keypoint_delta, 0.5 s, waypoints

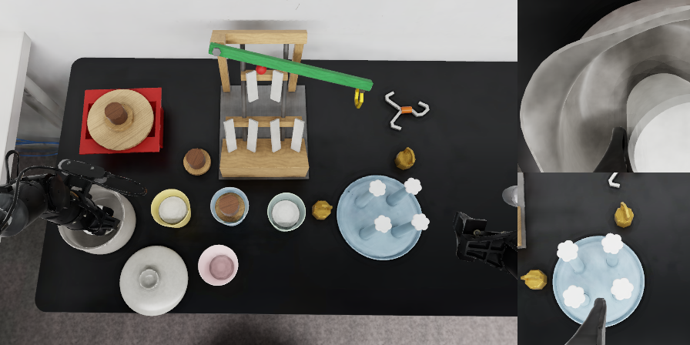R 316 530 84, 6 83 55, 99 0 -11, 82. L -323 790 134, 1 100 -2, 97 -1 -26, 59. Camera 859, 0 96 28, 100 0 0

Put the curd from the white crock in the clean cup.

R500500500496499501505499500 L516412497488500506512498500
